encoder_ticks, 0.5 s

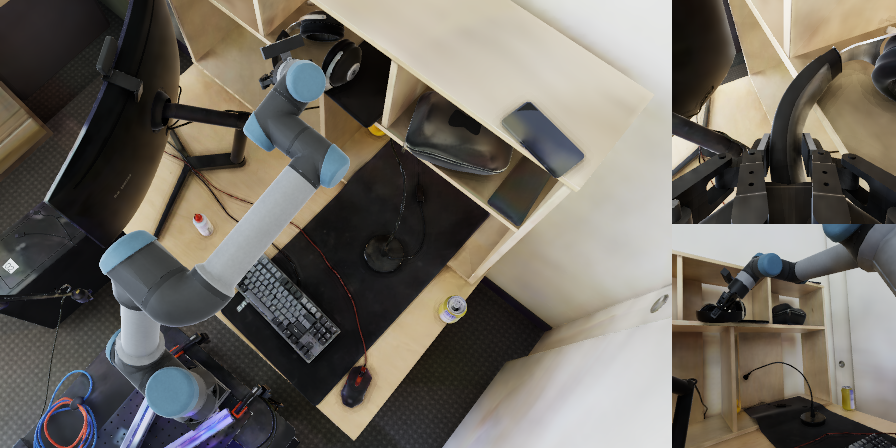R joints -183 -65 52 -97 -54 -59, 738 241 511, 30 57 -76, 89 -46 0, 27. Camera 217 -341 1644, 25 20 -95, 62 -78 0
-33,1312,2640,948,1433,1374,27

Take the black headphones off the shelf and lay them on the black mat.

-25,1292,2593,952,1399,1369,0
